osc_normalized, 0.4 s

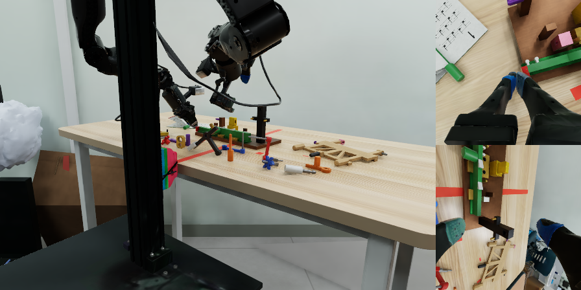R 308 -42 151, 70 27 -66, 68 3 74, 95. L 359 175 31, 56 -19 -80, -38 -92 -4, 0. Camera -400 -547 230, 75 61 -25, 63 -77 0

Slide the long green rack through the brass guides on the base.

[0.000, 0.000, 0.000, 0.000, 0.000, 0.000, -1.00, -0.006, -0.067, -0.002, 0.000, 0.000, 0.000, 1.00]
